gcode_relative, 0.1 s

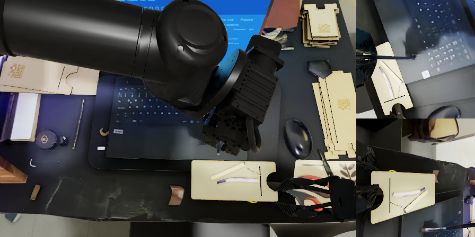R 159 -176 35, -2 79 -61, 100 3 0, 25. L 250 -21 170, -9 4 -99, -36 -93 0, 8. Camera 153 30 716, 27 7 -96, 6 -100 -6

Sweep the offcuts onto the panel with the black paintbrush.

T1 G91 G1 X0.0 Y0.0 Z0.0 A0.0 B0.0 C0.0 S18.4
T2 G91 G1 X-1.3 Y0.5 Z-0.5 A0.0 B0.0 C0.0 S2.4
